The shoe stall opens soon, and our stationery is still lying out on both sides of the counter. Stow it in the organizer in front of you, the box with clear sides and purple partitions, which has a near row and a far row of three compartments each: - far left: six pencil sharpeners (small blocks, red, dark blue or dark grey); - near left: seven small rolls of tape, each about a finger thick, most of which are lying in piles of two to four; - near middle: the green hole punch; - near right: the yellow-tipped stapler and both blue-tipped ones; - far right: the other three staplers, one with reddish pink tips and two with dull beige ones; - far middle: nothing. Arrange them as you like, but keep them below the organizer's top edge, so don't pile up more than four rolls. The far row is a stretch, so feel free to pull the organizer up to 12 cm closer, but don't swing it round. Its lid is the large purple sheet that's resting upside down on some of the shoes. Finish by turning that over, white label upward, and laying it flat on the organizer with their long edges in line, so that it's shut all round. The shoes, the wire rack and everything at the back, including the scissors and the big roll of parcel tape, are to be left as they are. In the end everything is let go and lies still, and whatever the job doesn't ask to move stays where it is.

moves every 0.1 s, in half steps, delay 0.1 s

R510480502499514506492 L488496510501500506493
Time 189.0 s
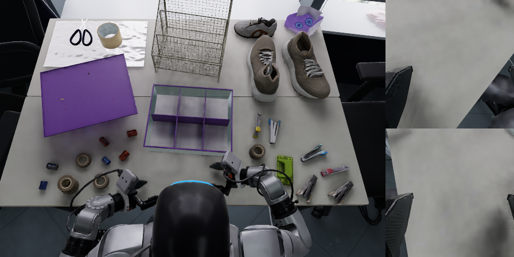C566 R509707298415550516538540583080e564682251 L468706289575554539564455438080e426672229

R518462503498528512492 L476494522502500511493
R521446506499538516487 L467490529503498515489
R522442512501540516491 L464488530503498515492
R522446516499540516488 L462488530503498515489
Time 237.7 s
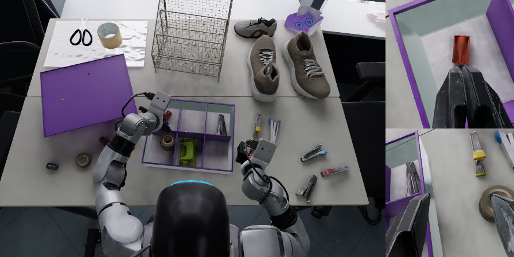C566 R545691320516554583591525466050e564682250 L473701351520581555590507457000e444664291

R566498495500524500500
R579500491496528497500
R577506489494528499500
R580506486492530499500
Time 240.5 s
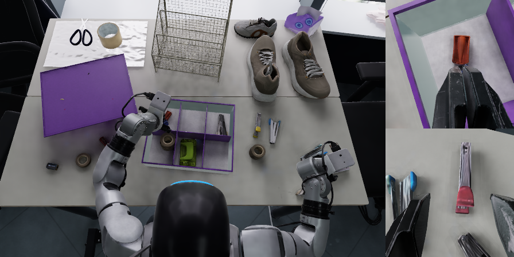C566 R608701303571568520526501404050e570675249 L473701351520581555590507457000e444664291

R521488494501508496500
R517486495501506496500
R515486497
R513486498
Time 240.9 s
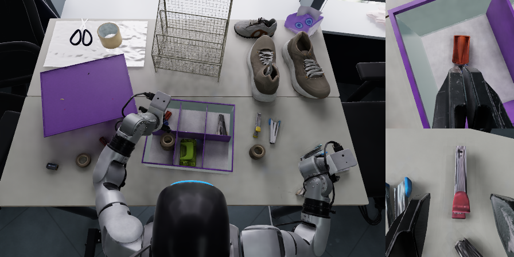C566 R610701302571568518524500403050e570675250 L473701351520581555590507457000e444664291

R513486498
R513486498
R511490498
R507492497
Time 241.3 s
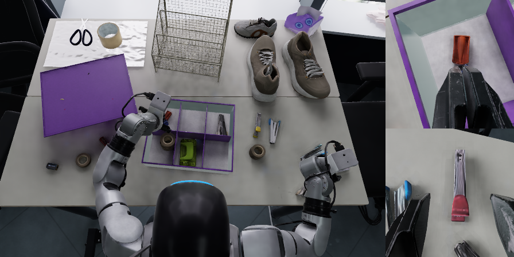C566 R611700302572567517523500403050e571674250 L473701351520581555590507457000e444664291

R504494499
hold
hold
hold
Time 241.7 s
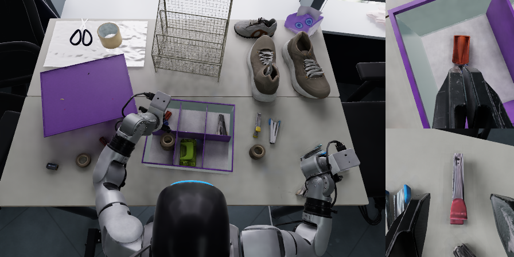C566 R611699302573567517523501403050e571674250 L473701351520581555590507457000e444664291

hold
L500488500498500498540
L500476500500500500540
L500480500498500498531
L498492498498498498511
hold
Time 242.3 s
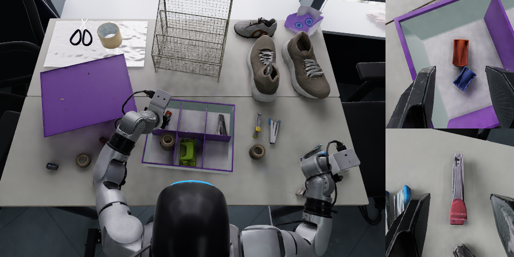C566 R611699302573567517523501403050e571674250 L474699351520581555590507456041e444663292

hold
hold
hold
R514512502499500504494 L503508496491512506494
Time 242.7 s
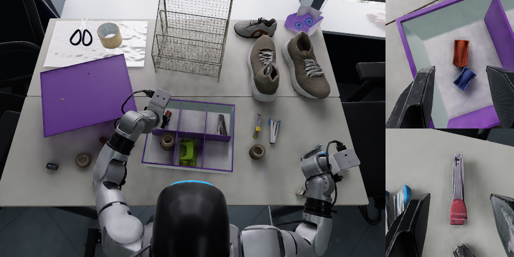C566 R611699302573567517523501403050e571674251 L473698351520581555590507457041e445661292

R527524507497500508494 L509514495483524515494
R533534506494500511494 L503522494480532523491
R532540504492500511500 L495532493479532527494
R526542501492500509500 L493534493477532524500
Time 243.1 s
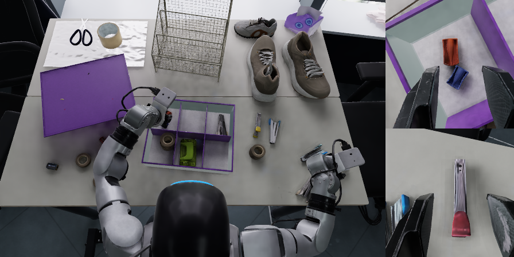C566 R616703304569570516522501402043e572672253 L477700350523588542580507441031e448656295

R522540500493500505500 L489532496479532527500
R516536499493500503500 L482534497482528523500
R512534500 L476536498486522522500
R506532499 L473542501491512515500
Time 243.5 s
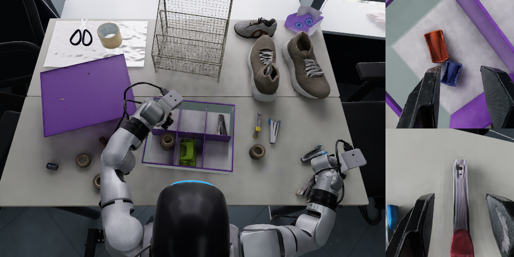C566 R619709304567573514522499402042e571672256 L477705348520594527567507427031e454652297

R504532499 L473544505498504512500
R498524500 L481530507501500508500
R498514500 L483514505501498506500
R496508501498498502460 L487502506501500504469
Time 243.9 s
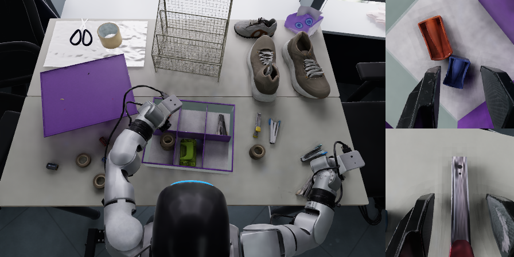C566 R620712304568572514521499402042e571672257 L475711348517595525566507425031e457654297

R496508501498498502460 L491500505501500504469
R496506501498498502472 L487502504503500505484
R496506501498498502489 L489500504503500505484
R496506499498500502489 L491500503501500504484
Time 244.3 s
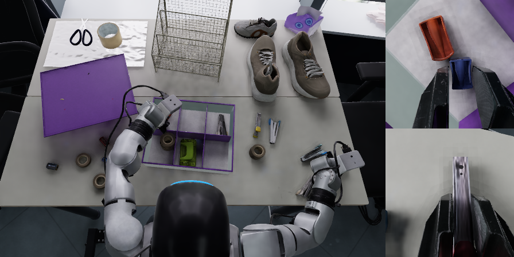C566 R620712304567573514521499402012e571672257 L474711349517595525565508425017e457654297

R496506499500500500489 L494502501
R496482499 L498494500
R496464501500498498490 L502488500
R498462502 L502488498
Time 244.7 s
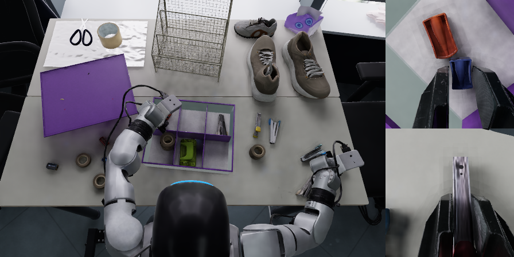C566 R619711304567573514522498403012e571672257 L474710349516596525565509425017e457654297

R506454503505498495490 L504486501
R506460503507498493490 L504488501
R506462503507498493490 L504488501
R505464505507498493490 L504488501
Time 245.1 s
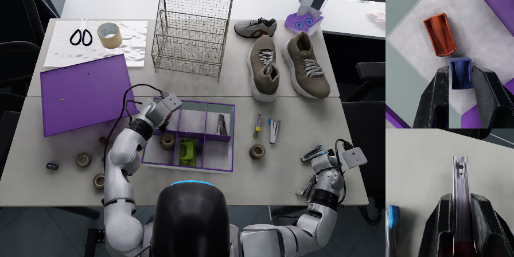C566 R619705304568571517525499403012e572671255 L474709348515596525565509425017e457653298

R506466503505500495490 L506490501
R506470503505500495490 L506490501
R506472503505500495490 L506490501
R506472503505500495490 L506490501
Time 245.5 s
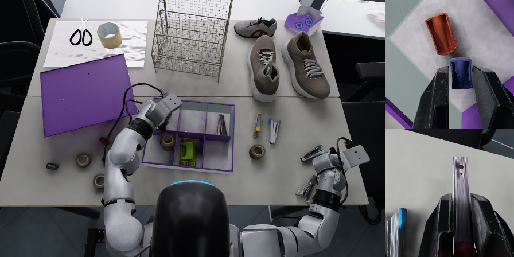C566 R619702305570569519526500403012e573670255 L474708348514596525565510425017e456653298

R506474501 L506492501
R506480499e498504502 L506494499
R504486499e498506502 L506494501
R506486499 L506494501
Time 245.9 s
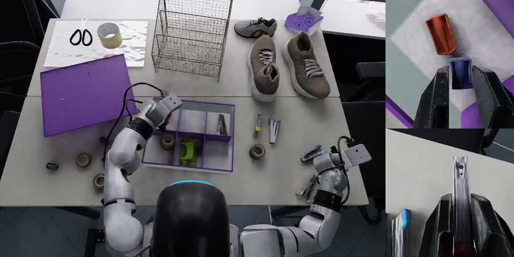C566 R619700305570569520527500404012e573670254 L474708348514596525565510425017e456652298

R506488499 L504494501
R504490501 L504498499
R504490501
R504492501
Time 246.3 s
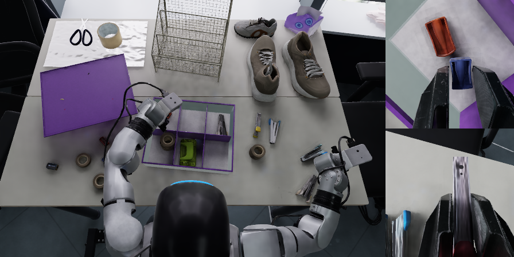C566 R620699305571568519526500403012e572670255 L475707349516596525565509425017e456652298

R504494501
R502496500
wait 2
R475496516502490500490 L504502499
R448496529504480501490 L509504497
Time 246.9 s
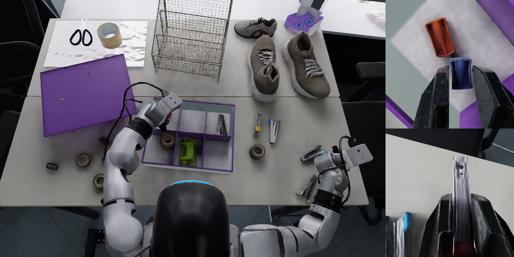C566 R620699306571568520526501404012e572671255 L475707349516595525565509425017e456652298

R426498540506472503490 L511506496
R445506527501480504490 L513506496
R444504529502480502490 L511508496
R436506531502476502490 L511510496
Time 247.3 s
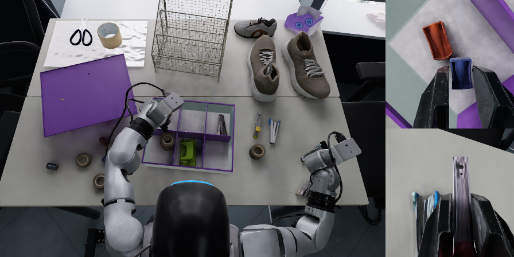C566 R611697311568567531538504407012e571673254 L476707348516595526565510425017e457652298

R419504543503470505490 L509512495
R444504529501480504490e486520510 L507510495
R444506529501480504490e483520513 L505510495
R438504532502476502490 L505512495
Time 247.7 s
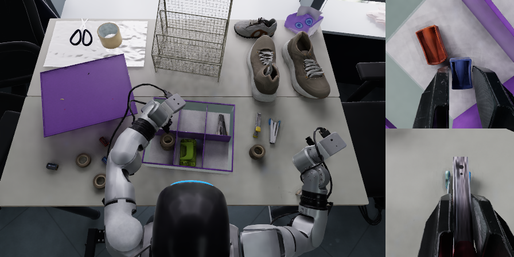C566 R599697317561567542551507414012e569675256 L477708348515595526565510425017e457653298

R426498538504472501490 L507514495
R445502527502480502490 L507510497
R443504526502480502490 L504508499500500500504
R431504533501476504490 L502508498
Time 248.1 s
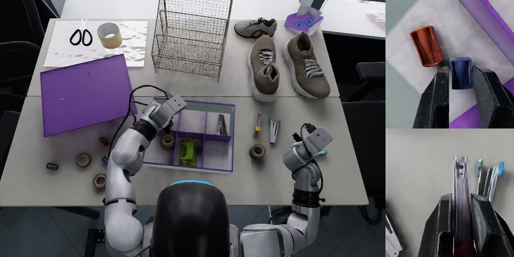C566 R591696322557566550560509421012e567677258 L478709348515595526566510425017e458654298

R416504540503470505490 L505508497
R439506526501478504490 L505506497
R439508524499478504490 L505504497498502500514
R428504530501474504490 L505504497498502500509
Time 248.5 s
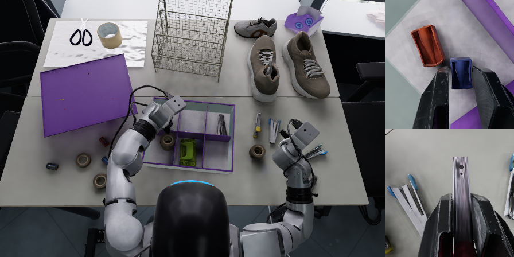C566 R581695328549565558570511429012e565679261 L477710348515595526566510425021e458654298

R412504537501470504490e473516528 L502504498
R435506523499478504490e476514520
R437504521498480502490
R431502524496480501490
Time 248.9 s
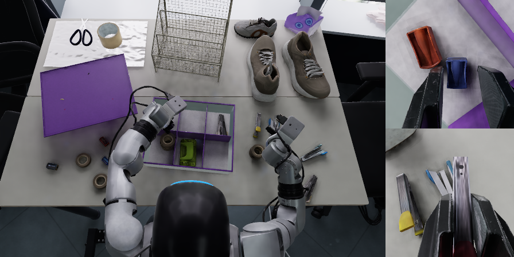C566 R570695333540565564578513439012e562680265 L478710348516595525566509425026e458654298

R411502531495474505490
R438506520493482503490
R436510515491482505490 L500498500
R424508519491478505490 L500496500
